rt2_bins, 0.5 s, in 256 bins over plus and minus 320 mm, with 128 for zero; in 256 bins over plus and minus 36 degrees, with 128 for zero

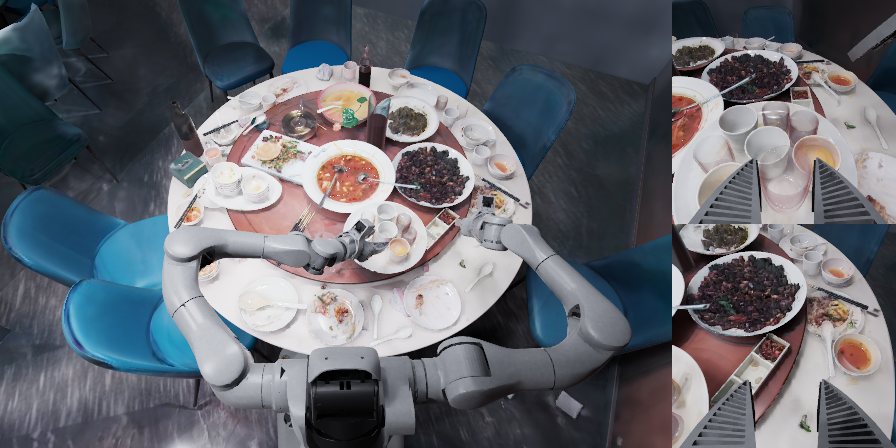R 561 -447 273, 58 -13 -80, -21 -98 0, 67. L 515 -139 267, 51 -57 -64, -75 -66 -1, 54. Camera -164 17 1430, 54 -1 -84, -3 -100 0

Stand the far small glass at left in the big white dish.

0 128 128 128 128 128 128 112 128 128 106 128 128 128 152
